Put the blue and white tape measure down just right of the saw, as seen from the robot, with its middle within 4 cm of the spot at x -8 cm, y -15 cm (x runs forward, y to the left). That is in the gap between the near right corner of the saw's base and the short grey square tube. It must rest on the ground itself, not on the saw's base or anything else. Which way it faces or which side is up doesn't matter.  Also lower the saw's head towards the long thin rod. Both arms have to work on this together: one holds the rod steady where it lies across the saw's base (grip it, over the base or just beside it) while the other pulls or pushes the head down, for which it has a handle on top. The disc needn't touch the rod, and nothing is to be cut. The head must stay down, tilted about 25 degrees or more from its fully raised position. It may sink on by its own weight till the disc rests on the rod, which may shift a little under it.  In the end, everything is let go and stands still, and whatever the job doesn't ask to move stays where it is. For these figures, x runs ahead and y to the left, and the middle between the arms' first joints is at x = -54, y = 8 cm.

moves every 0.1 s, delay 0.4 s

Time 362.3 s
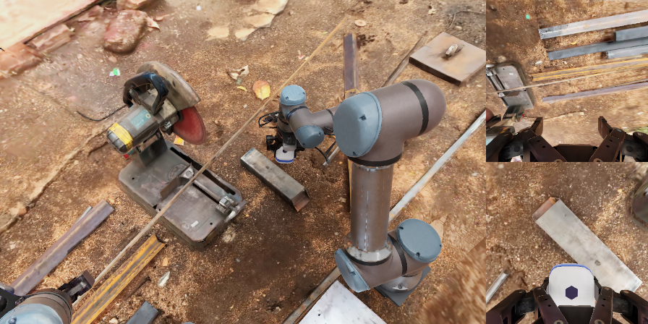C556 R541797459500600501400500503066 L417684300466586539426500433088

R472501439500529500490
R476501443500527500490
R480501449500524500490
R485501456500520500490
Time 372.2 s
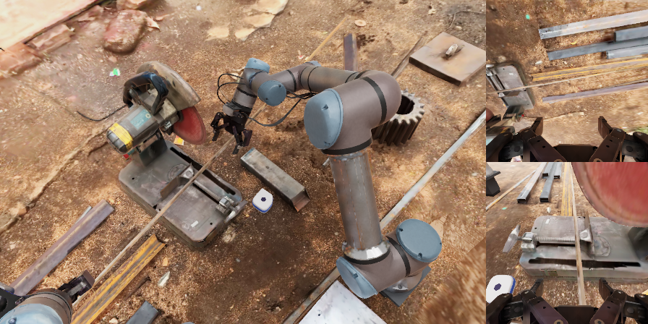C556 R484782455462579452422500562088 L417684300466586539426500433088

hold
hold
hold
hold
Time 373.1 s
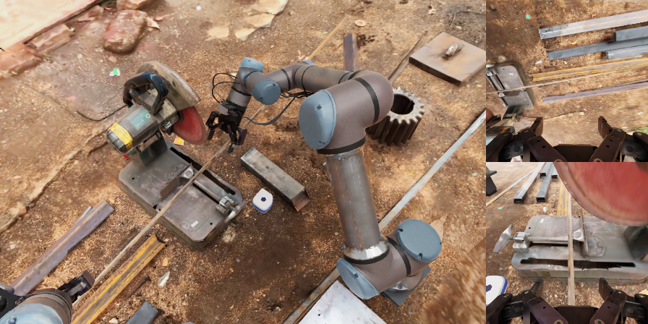C556 R481783457462579452422500562088 L417684300466586539426500433088

R495510494500501500460 L500500500500500500460
R495510494500500500471 L500500500500500500460
R495510494500500500485 L500500500500500500460
R495510494500500500488 L500500500500500500460
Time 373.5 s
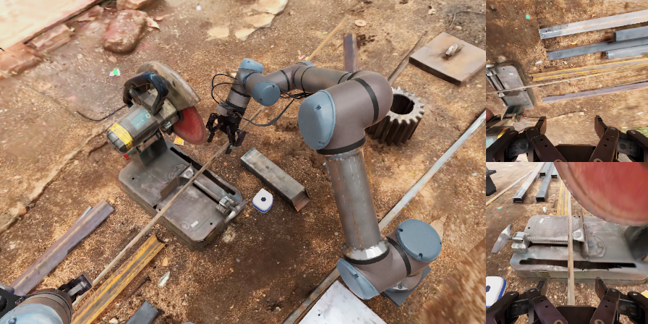C556 R480784457462579452422500562071 L417684300466586539426500433071

R496509494500500500493 L500500500500500500460
R496509495 L500500500500500500469
R497507496 L500500500500500500483
R497507496 L500500500500500500492
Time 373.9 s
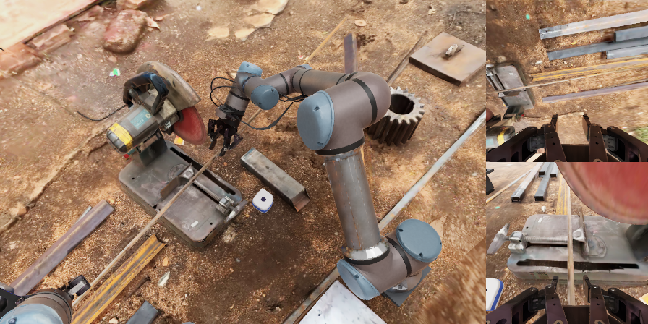C556 R479787455461579452422500563040 L417684300466586539426500433037

R497506496 L500500500500500500495
R498506496
R498506497
R498505497
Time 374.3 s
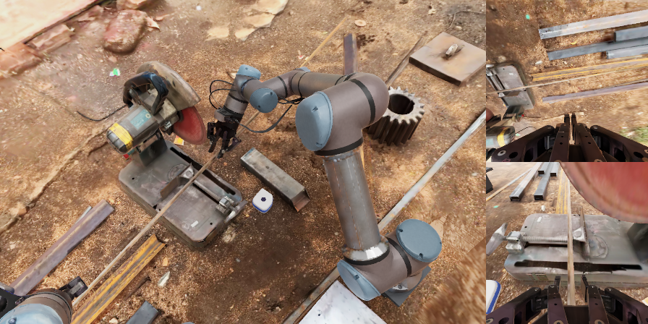C556 R478788454461579452422500563036 L417684300466586539426500433003

R498505497
R498505497
R498505497
R499504498
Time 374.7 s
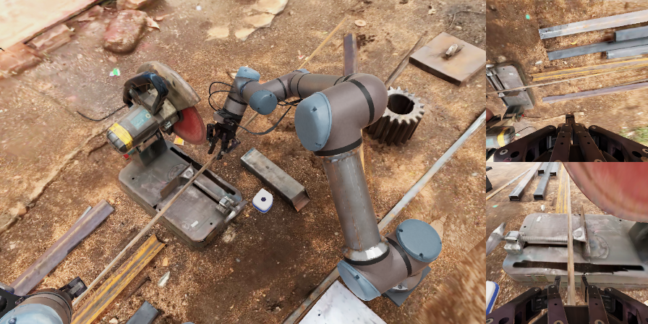C556 R477790453461579452422500563035 L417684300466586539426500433000

R499504498
R499504498
R499504498
R499504497
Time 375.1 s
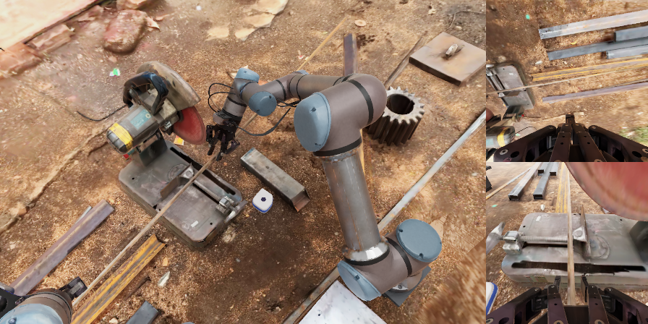C556 R477791453461579452422500563035 L417684300466586539426500433000

R498504497
R499504497
R499503498
R499502499
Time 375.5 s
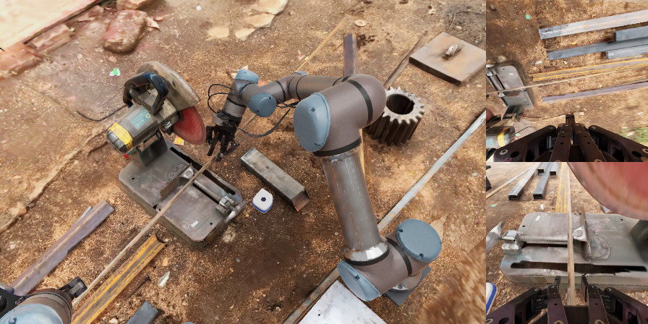C556 R477791452461579452422500563035 L417684300466586539426500433000

R500502499500500500465
R500501499500500500465
R500501500500500500465
R500500500
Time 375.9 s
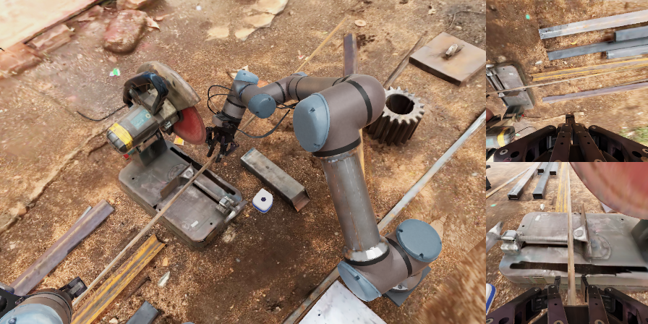C556 R476792452461579452422500563035 L417684300466586539426500433000

R500500500500500500475
R501500500500500500488
R501500500500500500489
R501500500500500500489
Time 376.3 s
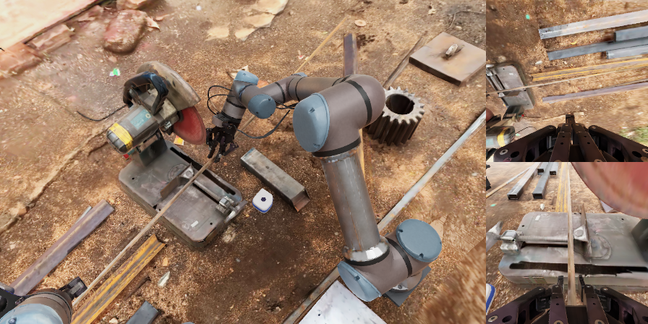C556 R476792452461579452422500563019 L417684300466586539426500433000

L499498504
L495491515
L490480533500499501500
L484468556500498501500
L480458582500497502500
L478452609500496502500
L483462591500496502500
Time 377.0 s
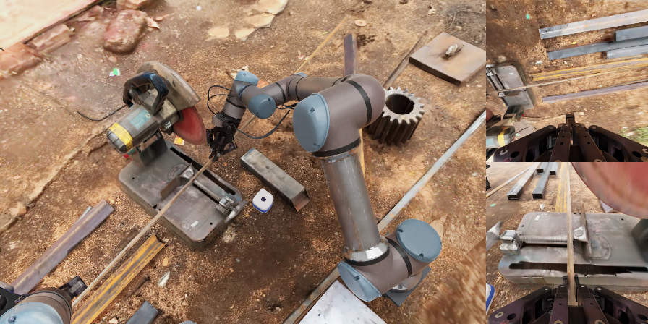C556 R476792452461579452422500563012 L416683301466586539426500433000

L484462611501496502500
L488465630501496503500
L491474608501497502500
L496477631502496503500
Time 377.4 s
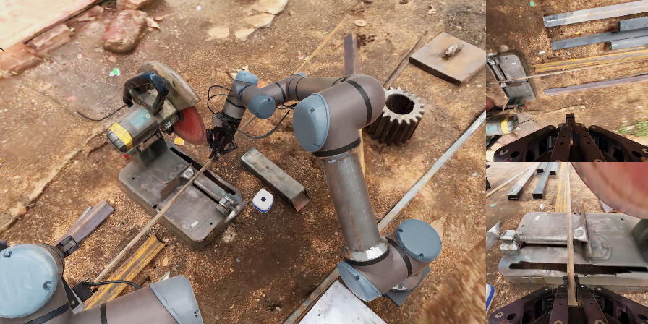C556 R476792452461579452422500563012 L412674318464585538427500432000

L504485650502496503500
L506490623502496503500
L515498642502496503500
L514501604502497502500
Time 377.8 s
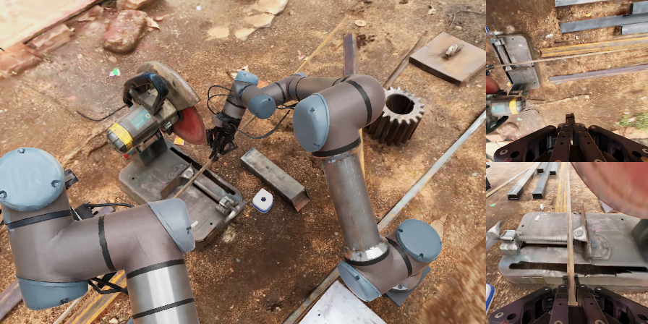C556 R476792452461579452422500563012 L408666346461584537429499429000

L523509623503497503500
L533518637503497503500
L529517613503497503500
L538526622503497503500
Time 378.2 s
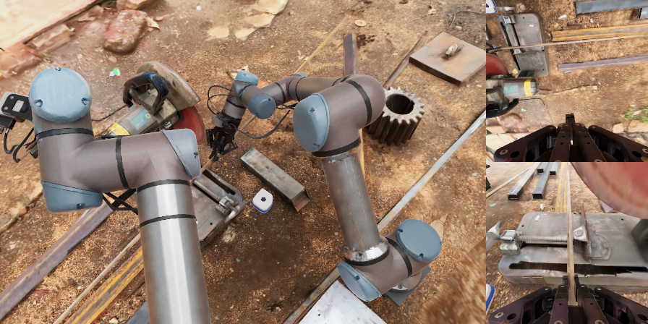C556 R476792452461579452422500563012 L409662378458583537432498427000

L545533622504497503500
L537528595503498502500
L542533595503498502500
L542535586503498502500
